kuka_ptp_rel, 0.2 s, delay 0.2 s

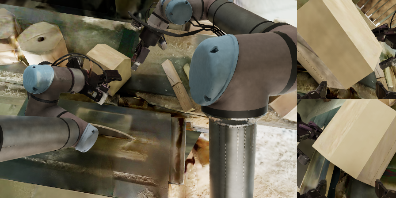R joints 94 -44 67 -85 -56 96, 627 -25 76, -43 53 -73, 86 -2 -52, 87. L joints 55 -64 127 -197 -104 132, 541 59 85, 40 -58 -71, -1 -78 63, 88. Camera 77 -4 760, 49 -9 -87, -10 -99 5

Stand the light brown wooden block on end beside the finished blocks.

R: PTP_REL {A1 -0.02, A2 -0.04, A3 0.07, A4 -0.05, A5 -0.03, A6 0.05}
R: GRIP(87.6)
L: GRIP(87.4)
